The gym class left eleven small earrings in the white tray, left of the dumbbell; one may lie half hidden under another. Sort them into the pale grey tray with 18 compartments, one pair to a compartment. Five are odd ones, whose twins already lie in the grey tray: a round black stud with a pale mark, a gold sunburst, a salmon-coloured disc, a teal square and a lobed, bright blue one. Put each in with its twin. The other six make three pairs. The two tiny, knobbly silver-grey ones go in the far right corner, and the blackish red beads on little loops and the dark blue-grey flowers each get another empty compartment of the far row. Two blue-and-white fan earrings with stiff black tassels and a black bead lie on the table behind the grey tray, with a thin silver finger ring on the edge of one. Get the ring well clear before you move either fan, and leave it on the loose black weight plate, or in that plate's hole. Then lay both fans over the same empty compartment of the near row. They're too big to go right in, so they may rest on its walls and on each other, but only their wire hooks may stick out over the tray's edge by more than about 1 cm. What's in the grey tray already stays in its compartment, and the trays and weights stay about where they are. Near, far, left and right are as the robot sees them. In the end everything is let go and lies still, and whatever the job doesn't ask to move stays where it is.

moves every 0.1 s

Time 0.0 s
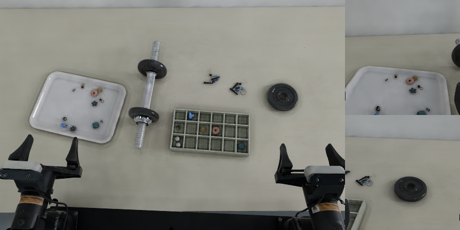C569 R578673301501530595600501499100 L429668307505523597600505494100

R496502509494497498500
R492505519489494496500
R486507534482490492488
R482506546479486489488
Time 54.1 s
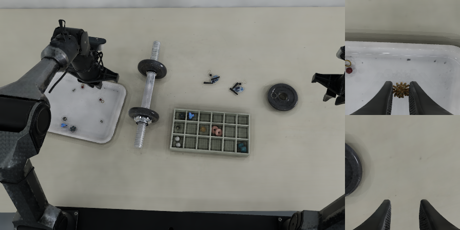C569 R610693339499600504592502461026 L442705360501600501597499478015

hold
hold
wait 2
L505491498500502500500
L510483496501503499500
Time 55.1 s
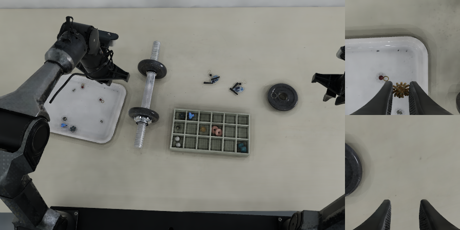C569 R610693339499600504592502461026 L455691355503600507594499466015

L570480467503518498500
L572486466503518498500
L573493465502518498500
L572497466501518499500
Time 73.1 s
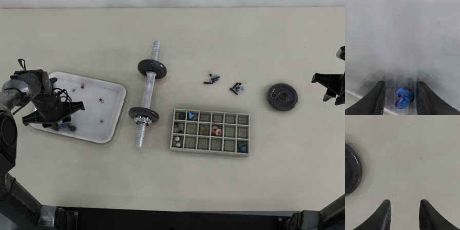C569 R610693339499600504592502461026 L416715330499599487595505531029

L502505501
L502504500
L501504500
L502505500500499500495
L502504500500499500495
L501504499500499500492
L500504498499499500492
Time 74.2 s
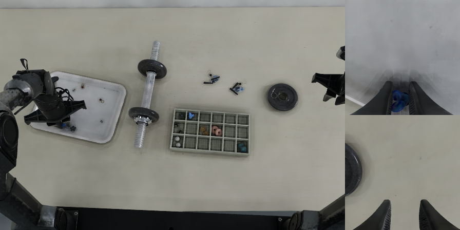C569 R610693339499600504592502461026 L417715331498599489595505531015

L499503496498500500495
L499503496498500500506
L499496496
L499488496
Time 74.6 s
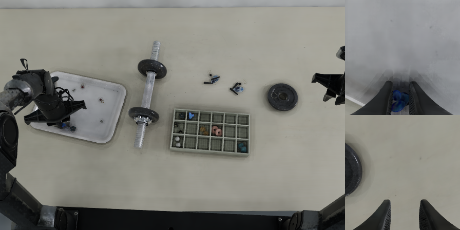C569 R610693339499600504592502461026 L417715331498599489595505532015

L499472496
L499457497
L499461500
L499473501
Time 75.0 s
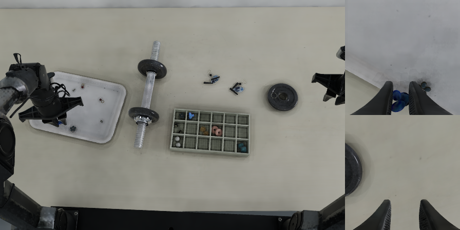C569 R610693339499600504592502461026 L416708330498599487595506532015

L499485501
L500489501
L499489502
L499489502
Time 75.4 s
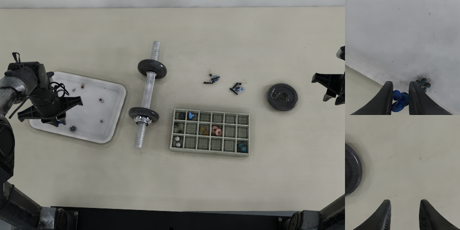C569 R610693339499600504592502461026 L416706330498599487595506532015

L499491502
L500495501
L500497501
hold
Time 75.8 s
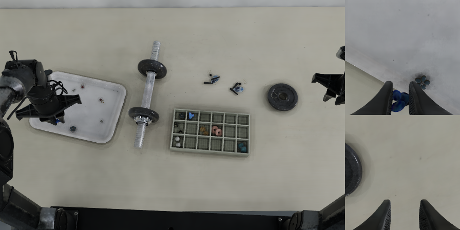C569 R610693339499600504592502461026 L416705330498599488595506532015

hold
hold
hold
L505492500501501500500
L511484501501502500500
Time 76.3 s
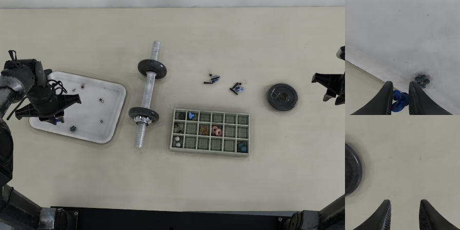C569 R610693339499600504592502461026 L416703330498599488595506531015

L526472502503506500500
L541465503505510500500
L557464504508513499500
L567467505511515499500
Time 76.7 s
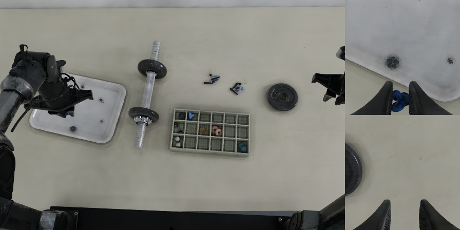C569 R610693339499600504592502461026 L427693332496600494598505521015

L574474505511515497500
L577480506510514496500
L578486506508512496500
L579490506507510495500
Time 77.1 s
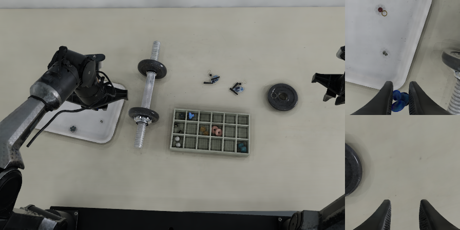C569 R610693339499600504592502461026 L455684334500600507600500500015

L579497506504508495500
L579502506502507495500
L580508506501505495500
L580512504500504496500
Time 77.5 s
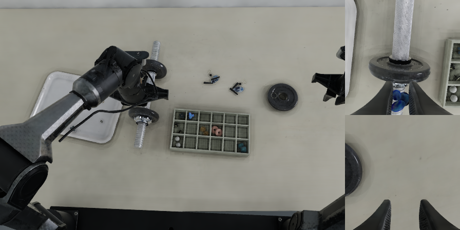C569 R610693339499600504592502461026 L481684336506599511599495490015

L579519504499503496500
L577524503499502497500
L570533502498500498500
L563540501497500499500
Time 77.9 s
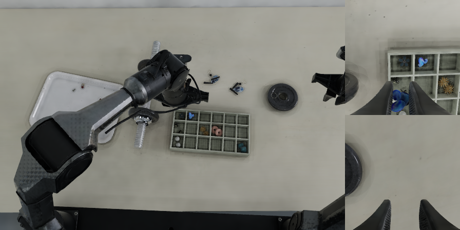C569 R610693339499600504592502461026 L506692338509599510599492487015

L546544500496499500500
L531544499495498502500
L517536499496497501500
L510527499498497500500
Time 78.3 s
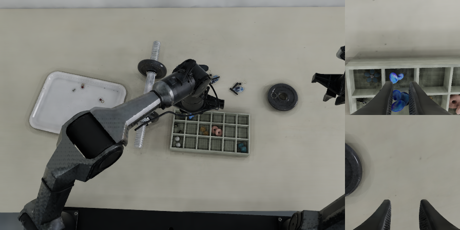C569 R610693339499600504592502461026 L514705338506600505599494488015

L506519499
L506515500
L505512498
L504510497
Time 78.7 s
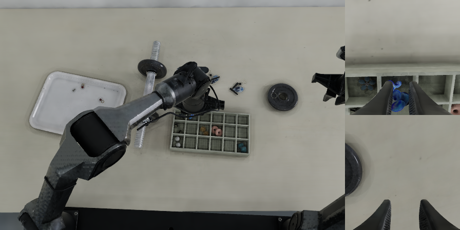C569 R610693339499600504592502461026 L515707338507600506599493489015

L503508497
L503507497
L503507497500499500514
L503506497500500500506
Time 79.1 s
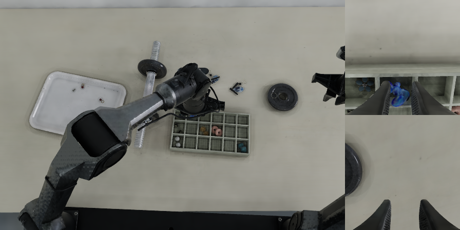C569 R610693339499600504592502461026 L516709338507600506599493489022

L502503498
hold
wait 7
L499490500
L499481500
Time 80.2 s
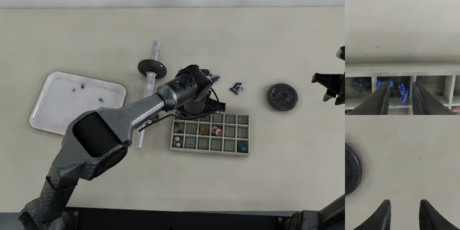C569 R610693339499600504592502461026 L516709337507600506599493489021

L493463502502498497500
L486446504505496494500
L466441508505490494500
L447446511503485496500
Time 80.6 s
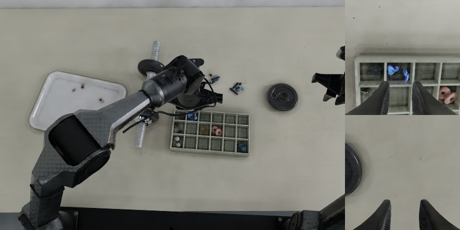C569 R610693339499600504592502461026 L511693339513599511599488493021

L430463513500480499500
L422476513498477500500
L418491512496475502500
L418500512494474503500
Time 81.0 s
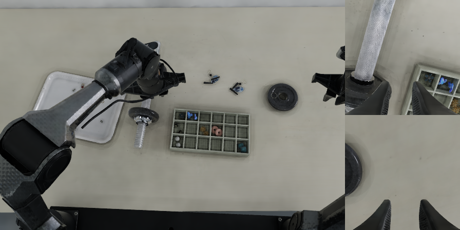C569 R610693339499600504592502461026 L485686344509599513598489519021

L420510512492473503500
L421516511490473504500
L427524509490474503500
L432530507490476503500
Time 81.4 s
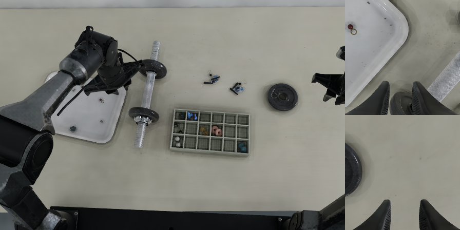C569 R610693339499600504592502461026 L459692349503600506588495547021

L445534505491480502500
L456533504493484501500
L471526505497488500500
L481519504499492500500
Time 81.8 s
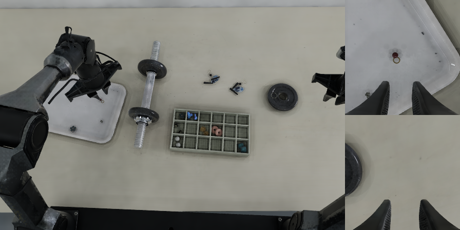C569 R610693339499600504592502461026 L444702350500600499578501562021

L490511503500495500500
L495505501
L498502500
L498501500
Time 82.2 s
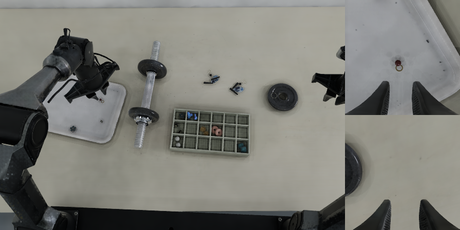C569 R610693339499600504592502461026 L443704350500600499577500564021

L499501500
hold
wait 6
L497510502
L495520503
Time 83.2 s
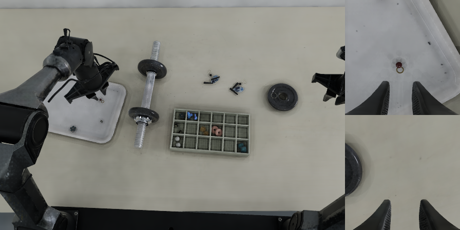C569 R610693339499600504592502461026 L443705351500600499576501565021

L496527503
L498529501
L500524501
L500519501
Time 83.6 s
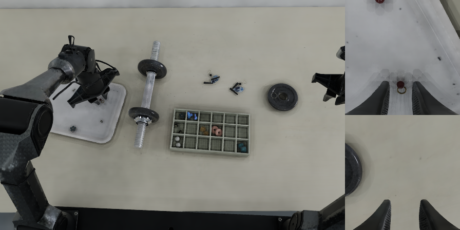C569 R610693339499600504592502461026 L442714351500600498575501566021

L500512501
L500507500
L500504500
L500504500
L500503499
L500503499
L500504499500501500495
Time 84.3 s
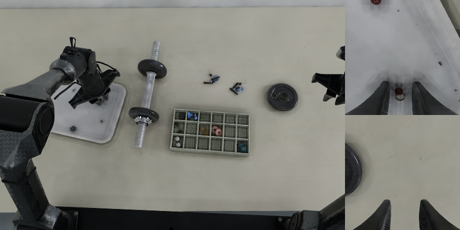C569 R610693339499600504592502461026 L442716352500600499575500566020

L500503499500501500495
L500503499499501500492
L499503498499501500493
L499503497498501500495
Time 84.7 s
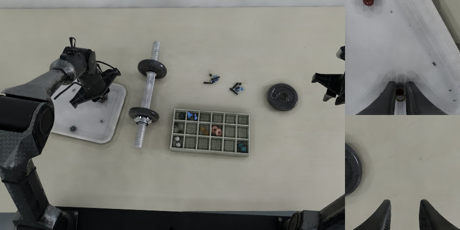C569 R610693339499600504592502461026 L443716352501600501576498565010

L498503496498501501495
L498502495498500501495
L498502496498500501495
L498503496498500501495
L498502496498500501495
L498495497498500501506
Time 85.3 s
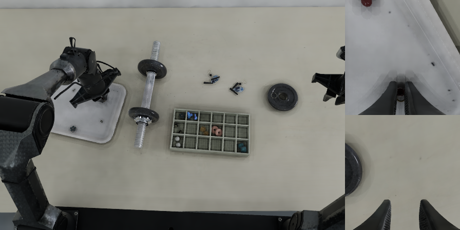C569 R610693339499600504592502461026 L443716353502600501576498565008

L498487497
L498471497
L500456500
L502458506503500499500
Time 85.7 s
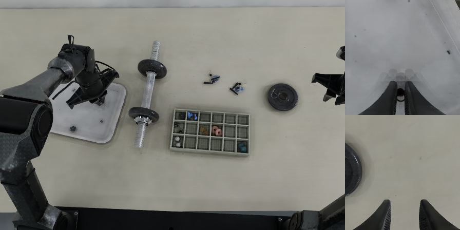C569 R610693339499600504592502461026 L441712349500600494576504564008

L503467510506500499500
L503479510506500499500
L503484510505500499500
L503484510505500499500
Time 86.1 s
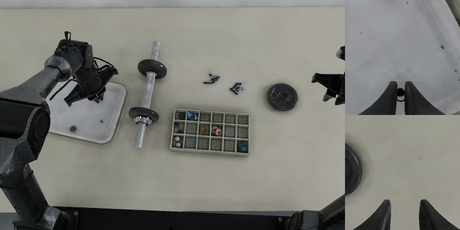C569 R610693339499600504592502461026 L441709349500600495576504564008

L503484510505500499500
L503486508504500499500
L502491505503500499500
L501496502
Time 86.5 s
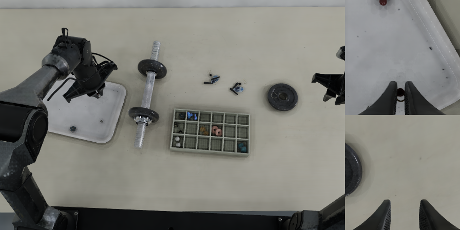C569 R610693339499600504592502461026 L442705351500600499576501564008

hold
hold
hold
L505492500500501500500
L510484499501503500500
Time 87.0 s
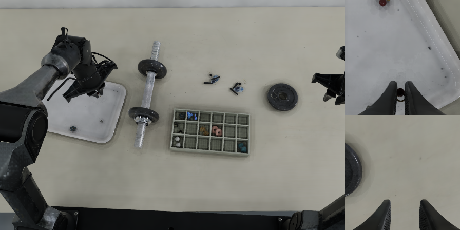C569 R610693339499600504592502461026 L442704352500600499577500564008

L524472496502508499500
L538464493504513499500
L555464489506518498500
L565467487507521498500
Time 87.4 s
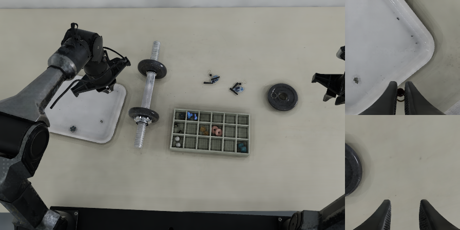C569 R610693339499600504592502461026 L455693350502600505585496553008

L571475486507523497500
L573482485507524497500
L574489485506523497500
L576494485505523497500
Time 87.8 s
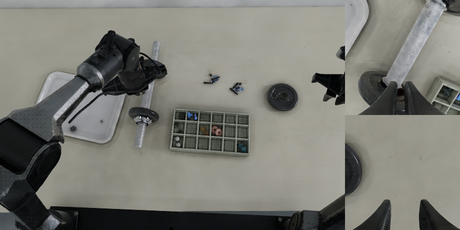C569 R610693339499600504592502461026 L480686345508599511595489529008

L576502486504522498500
L576510485503522499500
L574519485502520499500
L573525486502519499500
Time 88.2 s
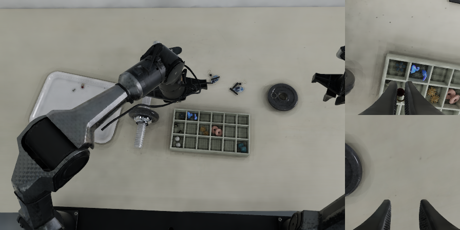C569 R610693339499600504592502461026 L505688340513599511599486505008

L564535489501516500500
L557542491500513501500
L539543495500509502500
L525541497499506502500
